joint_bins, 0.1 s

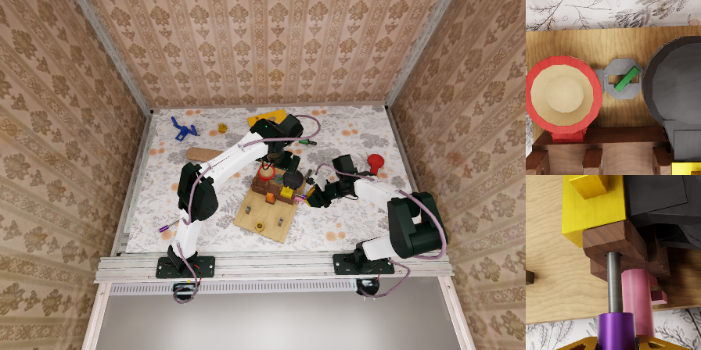R joints 14 81 37 -27 -45 -35, 224 -131 73, 5 74 -67, 85 -39 -37, 15. L joints -48 120 116 -72 -7 -24, 323 -24 168, 25 -11 -96, -40 -92 0, 92. Camera -169 16 958, 49 2 -87, -1 -100 -3

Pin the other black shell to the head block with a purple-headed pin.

128 128 128 127 128 127 31 128 128 128 128 128 128 255
